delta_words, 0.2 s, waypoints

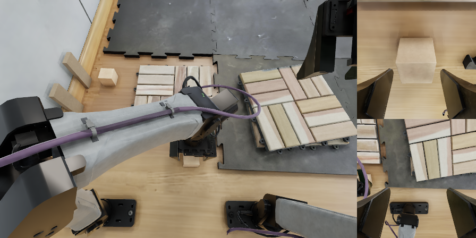R 277 251 205, 0 89 46, 100 0 -1, 87. L 35 511 99, 0 100 1, 100 0 -2, 72. Camera 560, -1 92 40, 100 1 0

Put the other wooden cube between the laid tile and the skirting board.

R right 0 tipaway 0 L left 2 down 12 away 3 tipaway 0 open 1
